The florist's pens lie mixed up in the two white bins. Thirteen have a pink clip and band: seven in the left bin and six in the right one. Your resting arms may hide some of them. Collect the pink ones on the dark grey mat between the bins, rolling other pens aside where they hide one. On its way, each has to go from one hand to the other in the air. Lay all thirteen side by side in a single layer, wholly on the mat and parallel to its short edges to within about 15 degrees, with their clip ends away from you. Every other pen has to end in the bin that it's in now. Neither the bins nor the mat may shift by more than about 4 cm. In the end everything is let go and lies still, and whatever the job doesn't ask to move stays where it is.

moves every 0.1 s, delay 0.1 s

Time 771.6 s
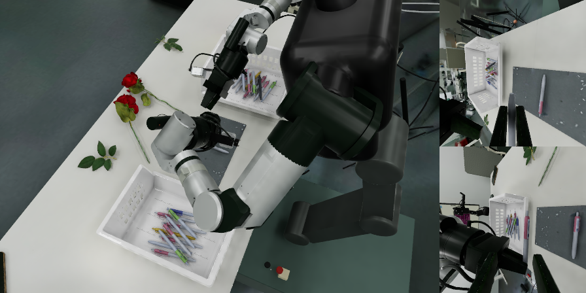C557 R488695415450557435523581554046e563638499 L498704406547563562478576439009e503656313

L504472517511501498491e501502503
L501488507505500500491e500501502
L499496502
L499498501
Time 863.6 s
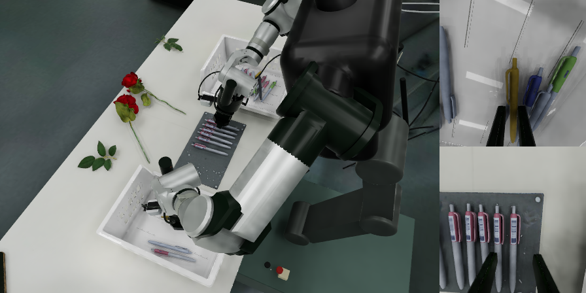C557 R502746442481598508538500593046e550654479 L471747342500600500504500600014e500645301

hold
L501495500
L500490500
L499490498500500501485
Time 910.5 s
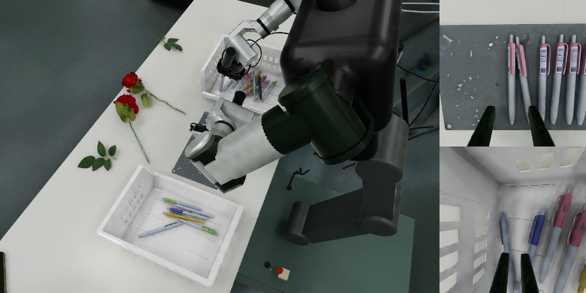C557 R509743501489592537591525466014e566647494 L497745404480598508538500593045e497657343

R521500487483513488500e506508495
R516499486485510491500e505506496
R509499489490506495500e503504497
R504500495496502498500e502502499
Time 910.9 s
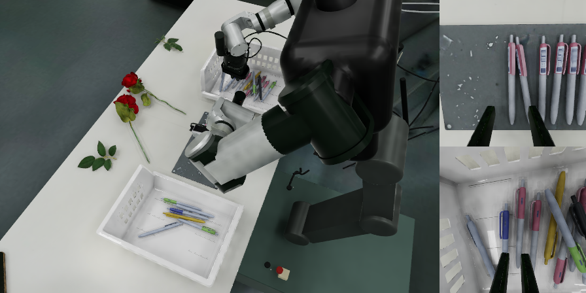C557 R516742497508598517586502449014e567649492 L497745404480598508538500593045e497657343

R502501499
R502502499
R502501499
R501501499
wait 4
R501505500
R501509500
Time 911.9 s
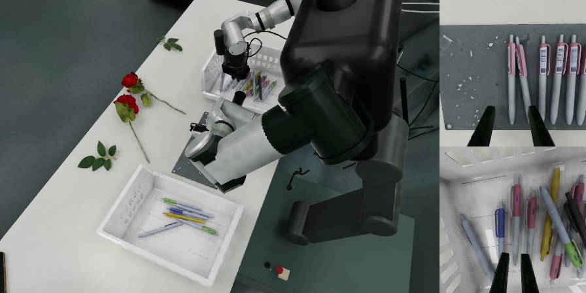C557 R517742496509598515585500448014e567650492 L497745404480598508538500593045e497657343

R500510499
R500508499
R499504500
R499504501
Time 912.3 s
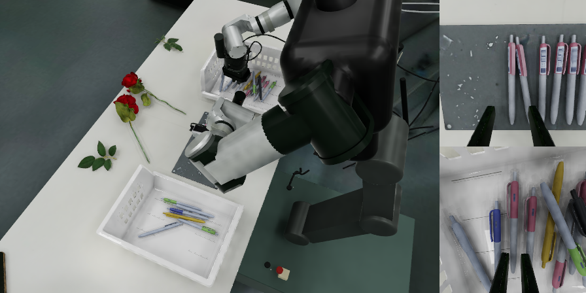C557 R518746495510598514585499447014e567651490 L497745404480598508538500593045e497657343

R498505501
R498506500
R498505500
R499504500
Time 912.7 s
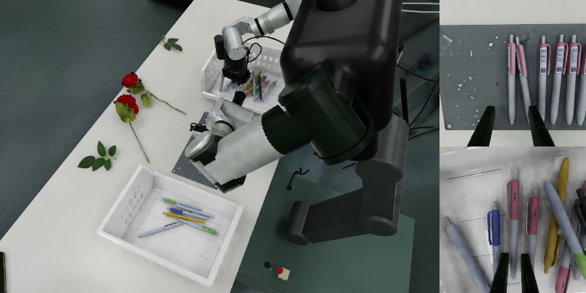C557 R518748496510598514585499447014e566652489 L497745404480598508538500593045e497657343

R498502500500500501487
R498500500500500501487
R499500500501500500491
R499500500500499500491
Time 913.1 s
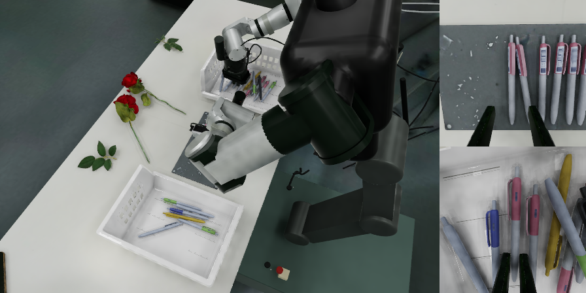C557 R518749496510598515585500447010e566652489 L497745404480598508538500593045e497657343

R499500500500499500491
R499494500
R499488501
R500485501
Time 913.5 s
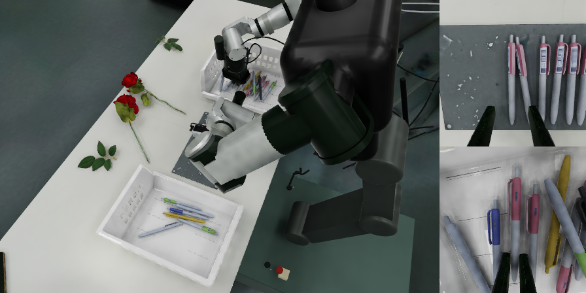C557 R517747495509598515585500447010e566652489 L497745404480598508538500593045e497657343

R500491501
R500497501
hold
hold
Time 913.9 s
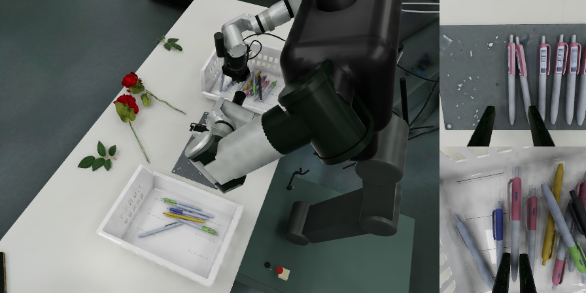C557 R517745496509598515585500448010e567651491 L497745404480598508538500593045e497657343

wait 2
L503499500501500497500e499500497
L509497502504500492500e499500489
L515492506509500486500e499500480
L518484509514500481500e499499472
L514473513519499480500e499497465
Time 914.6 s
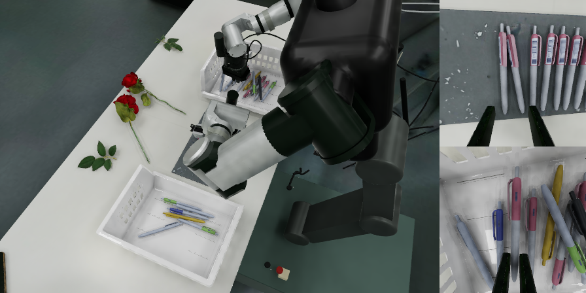C557 R517744496509598515585500448010e567651491 L501742406496598517538486592045e496656337

L506461517523497482500e501495461
L494450519527496486500e502493459
L483441517529496491500e503490459
L475437512528495496500e504488461
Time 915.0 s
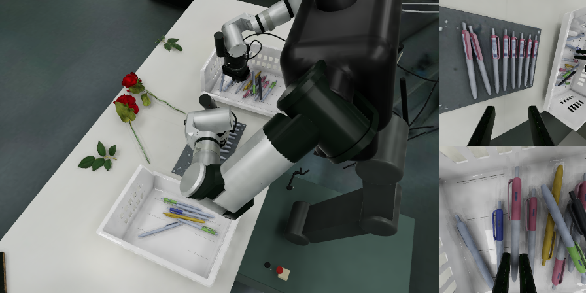C557 R517744496509598515585500448010e567651491 L502724414518584551528446580045e496653322

L472438508525494499500e505488465
L473445503521495502500e505488471
L478457499516496503500e504490478
L487474498509497502500e503494487
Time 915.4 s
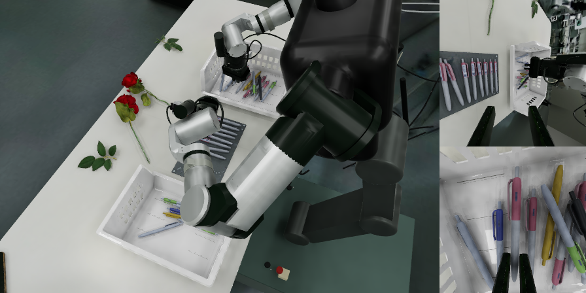C557 R517744496509598515585500448010e567651491 L491699417514562578523422558045e497649309

L495490499503499501500e502498495
hold
hold
hold
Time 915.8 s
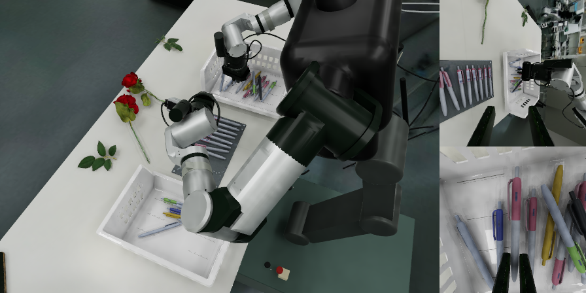C557 R517744496509598515585500448010e567650492 L489695417512558581523419554045e498647306

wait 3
R498499500500498502492e502498502
R494496501499492505492e507494507
R490492501497485509492e513488513
R488486499496479513492e518481518
R491480493496474515492e521474521
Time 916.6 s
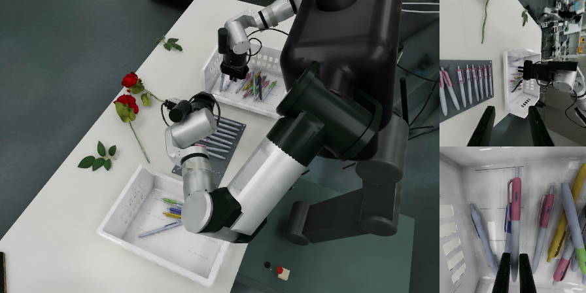C557 R513742495496599512592508462010e571647495 L489695417512558581523419554045e498647306

R496476485496471515492e523470522
R502473477495471515492e522467520
R508471471494472514492e521465517
R513471469494475512492e519466514
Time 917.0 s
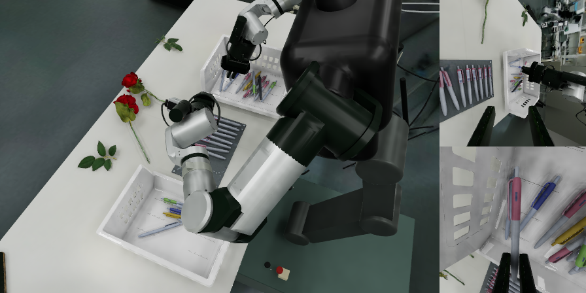C557 R511731487470595497595530502010e579635503 L489695417512558581523419554045e498647306

R515474471494480510492e515470510
R514479476495485507492e511477507
R510488485497491503492e506486504
R505496494499497501492e502494501
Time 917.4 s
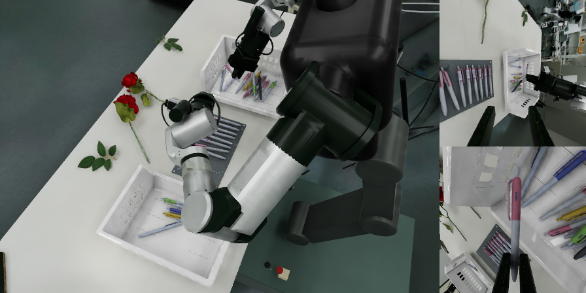C557 R515721476461590480587543524010e585624507 L489695417512558581523419554045e498647306

R502499499
hold
hold
hold
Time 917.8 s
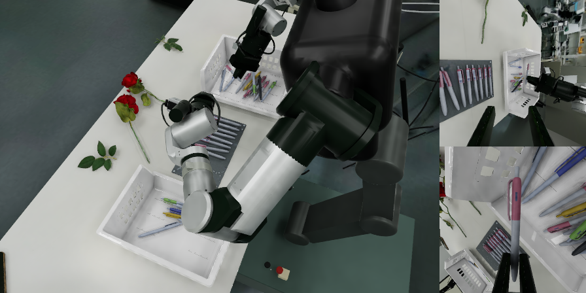C557 R516720475461590479586544525010e585623507 L489695417512558581523419554045e498647306

hold
R492498486498495503492e497505499
R475489449494484511492e488515496
R459473406489472521492e476525493
R456456378486464529492e466529489
R465445376486464531492e461528486
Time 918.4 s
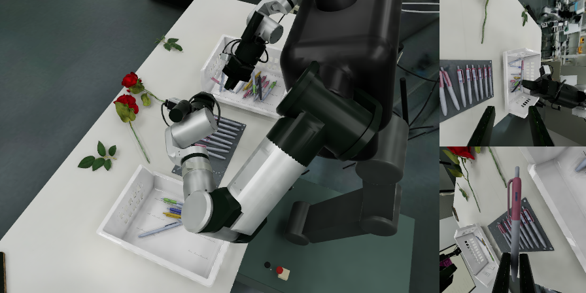C557 R505712448452577457564564543010e579629505 L489695417512558581523419554045e498647306

R481446394489469528492e464522485
R492462432493481518492e475513489
R498484472497492507492e489505495
R500496494
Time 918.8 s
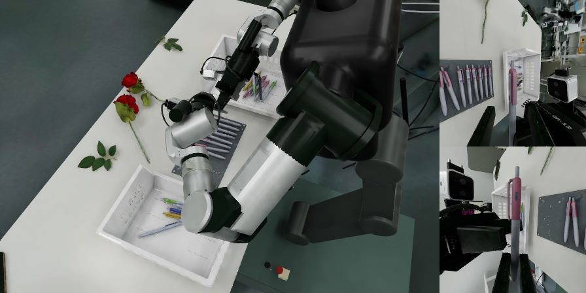C557 R498695413451553431522584549010e567637501 L489695417512558581523419554045e498647306

hold
hold
hold
L500500500500500500468
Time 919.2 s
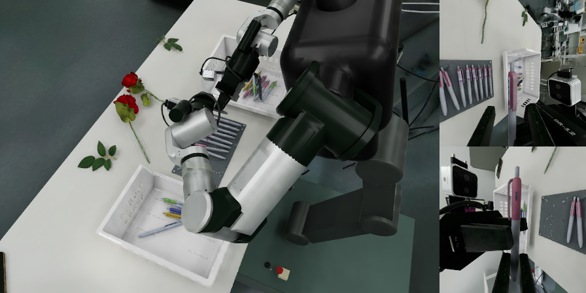C557 R498694412452552430520585549010e567637501 L489695417512558581523419554045e498647306

L500499500500500500468
L500499500500500500468
L500500500500499500484
L500500500500499500491
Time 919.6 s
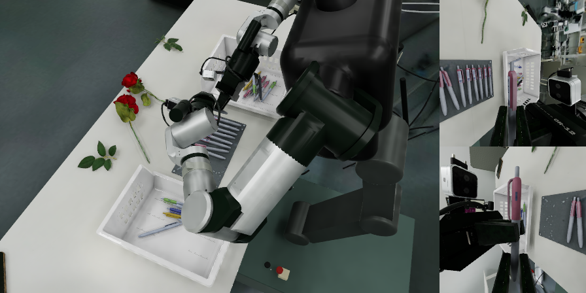C557 R498694412452552430520585549010e567637501 L489695417512558581523419554009e498647306

L500500500500500500491
L500500500500500500491
R499500500500500500514
R499500500500500500506
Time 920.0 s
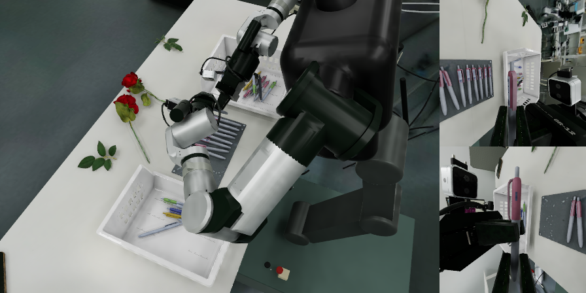C557 R498694412452552430521585549011e567637501 L489695417512558581523419554009e498647306

R500499502
R501499503
R501498504
R502497502
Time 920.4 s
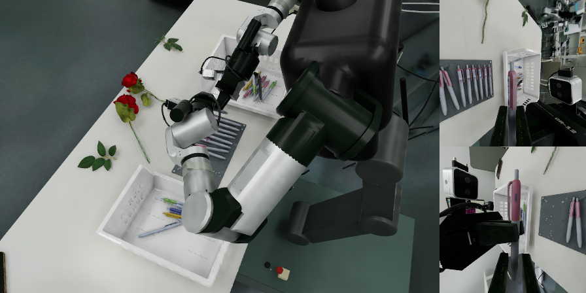C557 R498694413451552430521585549016e567636501 L489695417511558581523419555009e498647306

R502497502
R501498502
R501498503
R501498503
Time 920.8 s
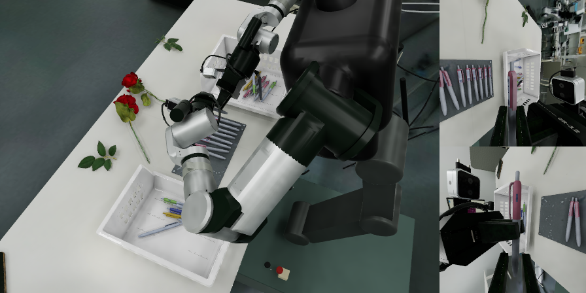C557 R498693414451552430521585549016e567635502 L489695417511558581523419554009e498647306

R501498502
R501497502
R502497502
R502498502
